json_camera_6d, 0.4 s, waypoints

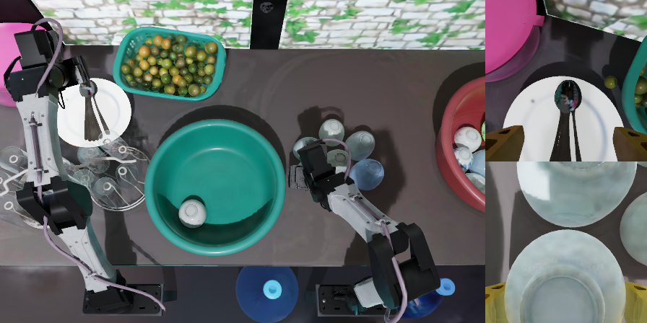R 191 37 1090, 0 -12 99, 100 1 0, 70. L -455 -231 979, -18 -31 93, 95 -29 9, 62. Camera 1084, 0 -32 -95
{"right": {"position": [0.191, 0.037, 1.090], "rotation": [0.011, -0.993, -0.118, 1.000, 0.011, 0.005], "gripper": 0.070}, "left": {"position": [-0.455, -0.231, 0.979], "rotation": [-0.245, -0.905, -0.349, 0.952, -0.292, 0.089], "gripper": 0.062}}

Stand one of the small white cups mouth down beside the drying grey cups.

{"right": {"position": [0.199, 0.048, 1.102], "rotation": [0.023, -0.995, -0.093, 1.000, 0.025, -0.016], "gripper": 0.030}, "left": {"position": [-0.455, -0.231, 0.980], "rotation": [-0.243, -0.905, -0.350, 0.952, -0.292, 0.093], "gripper": 0.062}}
